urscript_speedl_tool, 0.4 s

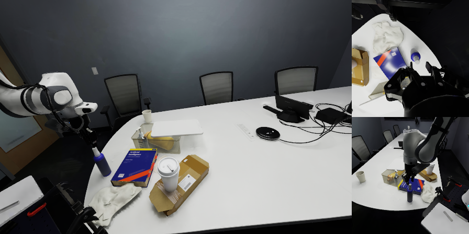R -466 373 516, 0 100 0, -87 0 50, 49. Camera 590, -5 46 89, 99 11 0

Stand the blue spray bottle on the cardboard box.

speedl(in_tool([-0.001, -0.003, 0.059, 0.00, 0.00, 0.00]), a=5)
rq_move(110)
